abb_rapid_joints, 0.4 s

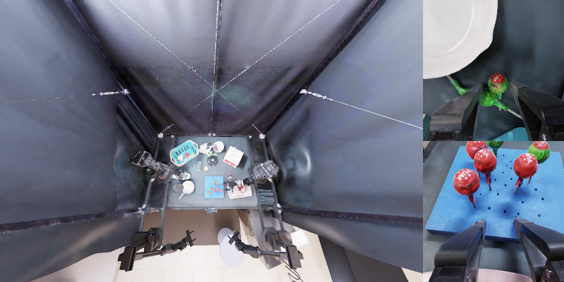R joints 31 12 61 29 -48 -10, -134 -98 29, -11 88 -47, 99 14 1, 32. L joints -16 -15 59 3 47 75, -39 277 29, 4 0 -100, 7 100 0, 34. Camera -252 44 1246, 44 -3 -90, 0 -100 3
T_ROB_R: MoveAbsJ [30.5,12.4,60.7,29.2,-48.1,-10.1], vmax, fine, tool0;
T_ROB_R: g_MoveTo 31.9;
T_ROB_L: MoveAbsJ [-15.9,-15.4,58.7,2.8,46.7,75.4], vmax, fine, tool0;
T_ROB_L: g_MoveTo 33.7;

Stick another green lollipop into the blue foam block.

T_ROB_R: MoveAbsJ [30.4,12.4,60.9,29.1,-48.0,-9.8], vmax, fine, tool0;
T_ROB_R: g_MoveTo 31.4;
T_ROB_L: MoveAbsJ [-16.1,-13.5,60.1,3.1,43.7,74.8], vmax, fine, tool0;
T_ROB_L: g_MoveTo 33.3;
